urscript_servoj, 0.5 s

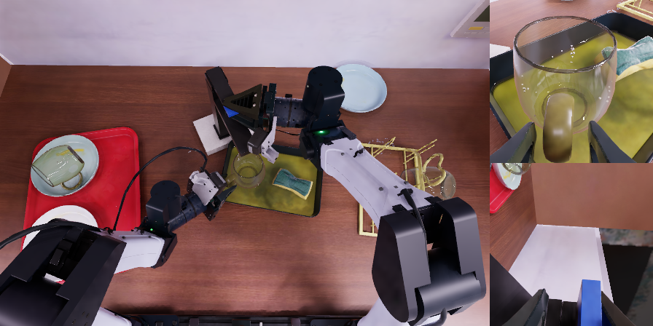R joints 14 116 78 31 -67 -99, 446 35 252, 13 99 -5, -4 6 100, 29. L joints -19 107 24 59 30 13, 340 48 66, 60 -72 -35, -77 -64 0, 36. Camera 149 -1 707, 36 1 -93, 2 -100 0
servoj([0.2451, 2.0243, 1.3694, 0.5345, -1.1762, -1.7308]) # right
rq_move(179) # right
servoj([-0.3295, 1.8673, 0.4182, 1.0299, 0.5159, 0.2213]) # left
rq_move(160) # left

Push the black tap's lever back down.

servoj([0.1889, 1.9755, 1.3585, 0.4110, -1.2587, -1.7941]) # right
rq_move(181) # right
rq_move(159) # left
